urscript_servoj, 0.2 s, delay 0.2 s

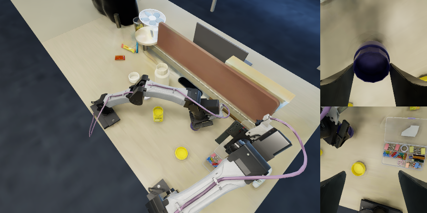R joints -7 77 89 -68 -21 -6, 295 -292 279, 57 29 -77, 17 -96 -23, 87. L joints -50 146 140 -63 -6 -17, 356 -101 65, 31 -20 -93, -52 -85 1, 58. Camera -23 -273 877, 30 41 -86, 79 -61 -1
servoj([-0.1306, 1.3385, 1.5490, -1.1825, -0.3683, -0.1130]) # right
rq_move(0) # right
servoj([-0.8719, 2.5506, 2.4378, -1.0983, -0.1022, -0.3043]) # left
rq_move(86) # left

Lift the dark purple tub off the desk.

servoj([-0.0710, 1.1931, 1.2726, -0.8778, -0.6220, 0.0031]) # right
servoj([-0.7995, 2.2013, 2.1208, -1.0239, 0.0661, -0.5164]) # left
rq_move(208) # left
